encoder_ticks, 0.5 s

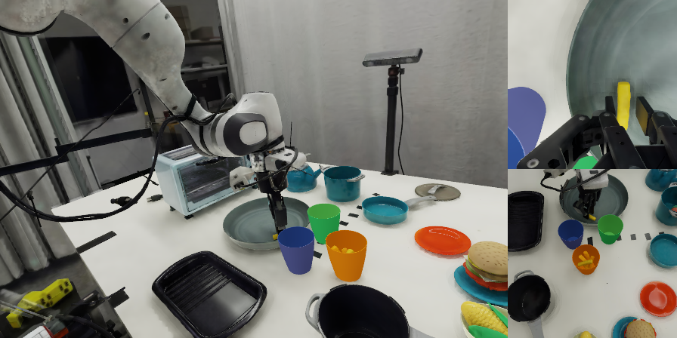R joints 10 41 -11 -107 5 145 35, 616 -21 29, -6 -8 -99, 60 79 -10, 28. Camera 186 -450 414, 62 71 -32, 70 -69 -16
2161,2516,1924,831,2102,3698,2452,28

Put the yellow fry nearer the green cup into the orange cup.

2149,2520,1933,836,2104,3700,2435,28
